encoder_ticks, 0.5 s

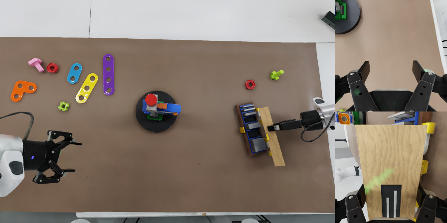R joints -2 23 -25 -111 50 86 -57, 500 -424 84, -17 82 -54, 12 -53 -84, 75. L joints 2 -21 -7 -135 -29 104 106, 398 293 204, -13 -43 -90, -99 15 7, 79. Camera 459 9 765, 16 -2 -99, 0 -100 2
2030,2310,1762,785,2617,3026,1395,75,2070,1809,1971,509,1724,3231,3257,79

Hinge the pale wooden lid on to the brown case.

2029,2327,1769,794,2622,3033,1395,35,2070,1809,1971,509,1724,3231,3257,79
